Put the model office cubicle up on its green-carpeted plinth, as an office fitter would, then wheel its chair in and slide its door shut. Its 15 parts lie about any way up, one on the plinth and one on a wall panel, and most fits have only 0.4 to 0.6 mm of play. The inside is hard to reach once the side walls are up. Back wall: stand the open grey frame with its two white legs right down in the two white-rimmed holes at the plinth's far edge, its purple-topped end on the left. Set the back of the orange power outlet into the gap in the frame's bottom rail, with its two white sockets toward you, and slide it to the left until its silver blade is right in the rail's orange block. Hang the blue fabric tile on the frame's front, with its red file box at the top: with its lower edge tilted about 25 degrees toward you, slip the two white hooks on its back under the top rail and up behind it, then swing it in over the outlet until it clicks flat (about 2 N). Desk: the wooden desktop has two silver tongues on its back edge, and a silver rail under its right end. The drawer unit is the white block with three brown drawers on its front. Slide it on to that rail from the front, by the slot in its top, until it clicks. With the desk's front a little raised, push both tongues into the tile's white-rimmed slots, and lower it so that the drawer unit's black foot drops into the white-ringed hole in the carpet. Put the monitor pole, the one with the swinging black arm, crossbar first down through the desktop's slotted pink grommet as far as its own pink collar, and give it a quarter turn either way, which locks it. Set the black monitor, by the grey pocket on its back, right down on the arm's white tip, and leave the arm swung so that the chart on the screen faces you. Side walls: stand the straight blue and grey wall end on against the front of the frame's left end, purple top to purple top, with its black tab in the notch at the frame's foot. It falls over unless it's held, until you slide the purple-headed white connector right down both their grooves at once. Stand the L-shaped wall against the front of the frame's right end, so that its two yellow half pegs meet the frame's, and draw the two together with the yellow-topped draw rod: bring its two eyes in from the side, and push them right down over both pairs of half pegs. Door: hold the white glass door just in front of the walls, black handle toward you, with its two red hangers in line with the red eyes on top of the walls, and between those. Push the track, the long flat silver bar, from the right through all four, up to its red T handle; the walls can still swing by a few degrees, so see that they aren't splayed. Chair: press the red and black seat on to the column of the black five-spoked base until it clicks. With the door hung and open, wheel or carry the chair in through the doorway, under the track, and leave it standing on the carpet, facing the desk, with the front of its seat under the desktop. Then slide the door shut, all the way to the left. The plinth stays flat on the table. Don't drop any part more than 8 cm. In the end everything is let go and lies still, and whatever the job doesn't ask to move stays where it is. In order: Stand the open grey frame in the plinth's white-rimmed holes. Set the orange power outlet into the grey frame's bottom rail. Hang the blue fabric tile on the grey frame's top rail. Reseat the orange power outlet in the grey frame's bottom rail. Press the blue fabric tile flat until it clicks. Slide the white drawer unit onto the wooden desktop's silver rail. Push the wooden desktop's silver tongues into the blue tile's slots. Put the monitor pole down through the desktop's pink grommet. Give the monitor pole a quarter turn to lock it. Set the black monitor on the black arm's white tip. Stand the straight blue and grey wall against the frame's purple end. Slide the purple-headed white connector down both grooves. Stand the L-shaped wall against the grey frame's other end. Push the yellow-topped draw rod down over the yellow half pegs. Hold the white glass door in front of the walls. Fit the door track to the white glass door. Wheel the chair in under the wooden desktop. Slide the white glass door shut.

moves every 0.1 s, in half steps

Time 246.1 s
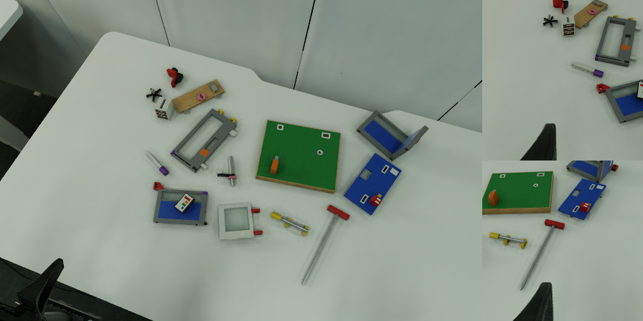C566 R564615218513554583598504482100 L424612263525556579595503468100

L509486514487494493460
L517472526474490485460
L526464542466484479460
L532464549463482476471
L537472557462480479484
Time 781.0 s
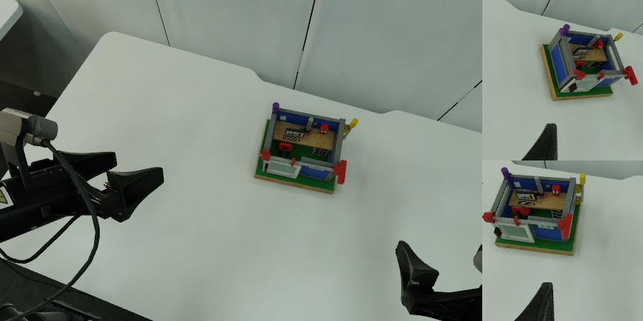C566 R564602263501565576600505494099 L465593288562557553578454458099

hold
hold
hold
hold
hold
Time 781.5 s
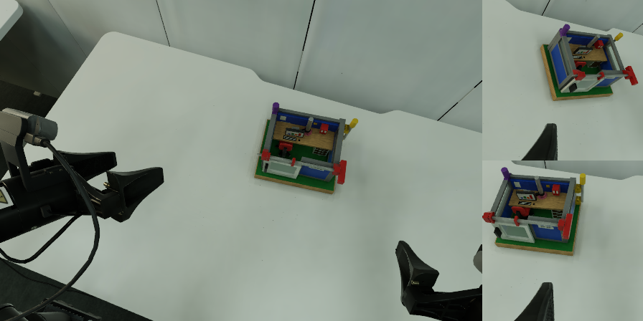C566 R564602263501565576600505494099 L465593288562557554578454458099

hold
hold
hold
hold
hold
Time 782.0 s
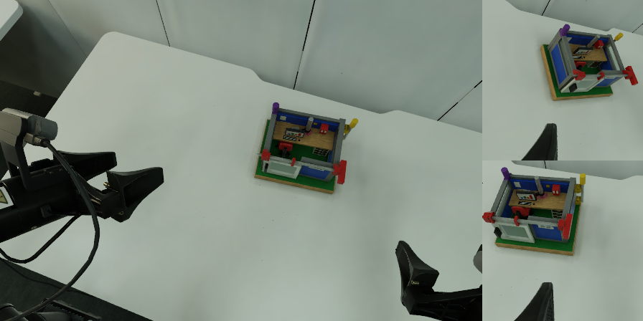C566 R564602263501565576600505494099 L465593288562557554578454458099

done
